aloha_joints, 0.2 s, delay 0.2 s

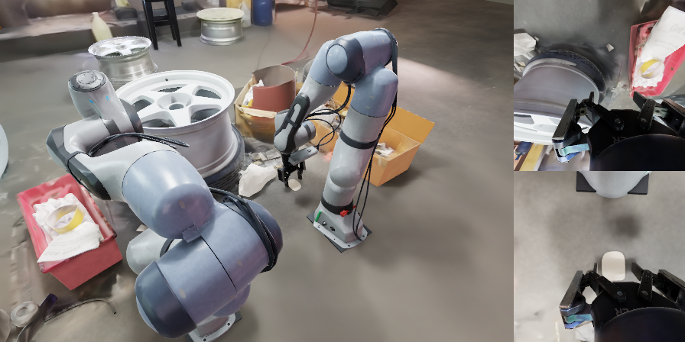R joints 37 -4 -35 -170 -6 149 4, 238 -283 19, -30 -3 -95, -8 100 0, 79. L joints 4 -61 7 -160 2 125 8, 347 354 376, 44 0 -90, 0 100 0, 88. Camera -443 348 922, 63 -39 -67, -53 -85 0
[0.068, -1.071, 0.114, -2.791, 0.037, 2.187, 0.138, 1.00, 0.638, -0.078, -0.602, -2.960, -0.113, 2.595, 0.075, 0.90]

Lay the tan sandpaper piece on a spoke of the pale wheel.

[0.068, -1.071, 0.114, -2.791, 0.037, 2.187, 0.138, 1.00, 0.640, -0.054, -0.602, -2.965, -0.088, 2.620, 0.061, 0.90]
